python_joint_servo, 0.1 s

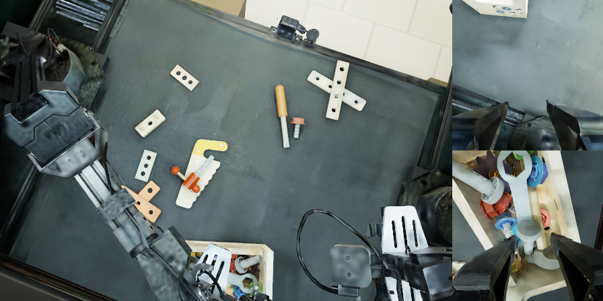R joints -32 47 -45 3 81 -29, 291 31 91, 1 11 -99, 100 -3 1, 37. L joints 33 -24 28 -1 80 11, 132 266 208, 3 -8 -100, -93 -38 1, 47. Camera 153 18 779, -17 -7 -98, -35 94 0
right.servo_j([-0.550, 0.820, -0.785, 0.059, 1.422, -0.512])
right.gripper.move(0.037)
left.servo_j([0.578, -0.414, 0.496, -0.023, 1.398, 0.185])
left.gripper.move(0.047)

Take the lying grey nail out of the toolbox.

right.servo_j([-0.548, 0.835, -0.743, 0.063, 1.370, -0.513])
right.gripper.move(0.038)
left.gripper.move(0.048)
